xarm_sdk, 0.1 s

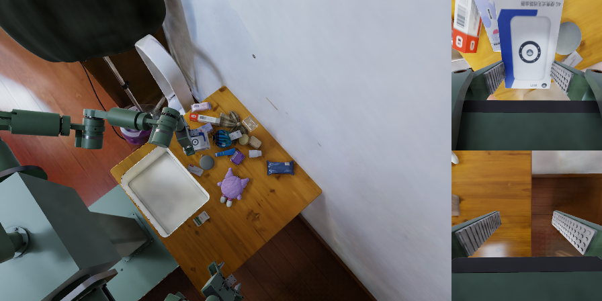R 313 -424 97, 30 1 -95, 1 -100 -1, 85. L 511 76 66, 6 -3 -100, -42 -91 0, 67. Camera 391 -299 1239, 18 21 -96, 77 -64 0
right.set_servo_cartesian([313.1, -424.5, 96.9, -179.3, -17.7, 0.1])
right.set_gripper_position(850)
left.set_servo_cartesian([511.2, 76.0, 66.1, -179.9, -3.7, -24.9])
left.set_gripper_position(667)

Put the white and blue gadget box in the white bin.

left.set_servo_cartesian([502.1, 76.0, 104.6, -179.9, -3.7, -29.3])
left.set_gripper_position(605)
